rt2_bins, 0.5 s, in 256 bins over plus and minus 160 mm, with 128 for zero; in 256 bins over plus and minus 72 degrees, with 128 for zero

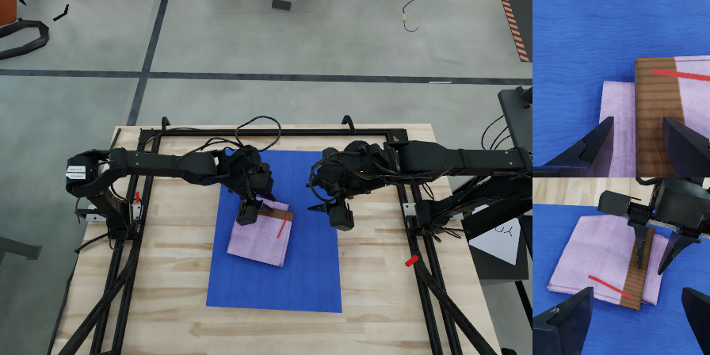R 6 -94 275, 0 73 -69, 100 0 -1, 56. L 41 5 131, -23 -68 -70, -97 22 11, 29. Camera -254 6 919, 44 1 -90, -1 -100 -2

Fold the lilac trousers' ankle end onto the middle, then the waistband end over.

0 128 128 128 128 128 128 75 107 157 180 129 125 133 139
